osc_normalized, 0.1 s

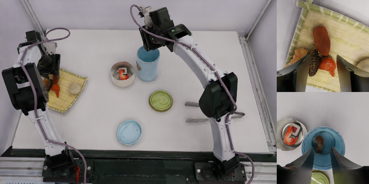R 485 -11 214, 63 38 -67, 52 -85 0, 27. L 427 442 57, 34 1 -94, 3 -100 0, 45. Camera -175 13 945, 50 2 -87, 2 -100 0

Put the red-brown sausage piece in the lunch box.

[0.000, 0.000, 0.000, 0.000, 0.000, 0.000, 0.40, 0.001, 0.000, -0.018, 0.000, 0.000, 0.000, -0.04]
